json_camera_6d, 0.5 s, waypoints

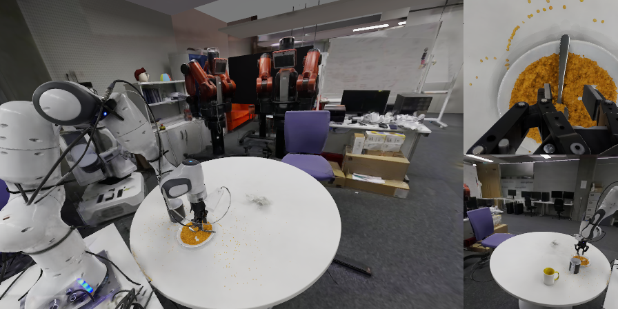R -139 339 831, 9 91 41, -28 42 -86, 40. Camera 696, -8 -91 -41
{"arm": {"position": [-0.139, 0.339, 0.831], "rotation": [0.957, 0.041, -0.288, -0.278, 0.419, -0.864], "gripper": 0.040}}

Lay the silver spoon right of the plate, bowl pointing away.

{"arm": {"position": [-0.133, 0.373, 0.848], "rotation": [0.957, 0.044, -0.285, -0.277, 0.417, -0.866], "gripper": 0.040}}
